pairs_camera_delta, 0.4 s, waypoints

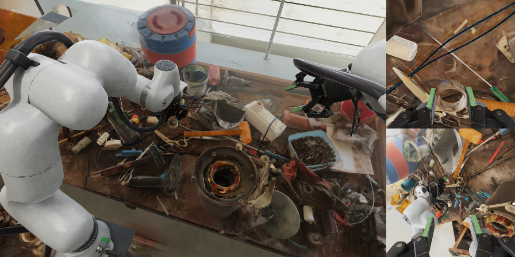R 283 -85 727, -55 13 83, 29 96 4, 58. L -91 -27 1139, 0 55 84, 97 -19 12, 48. Camera 975, 0 -58 -81

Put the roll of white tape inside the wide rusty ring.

R: position x=+0 y=+0 z=+0 grip=+1 | L: position x=-181 y=-27 z=-40 rotation rx=+6.6 ry=-6.7 rz=-3.4 grip=-40
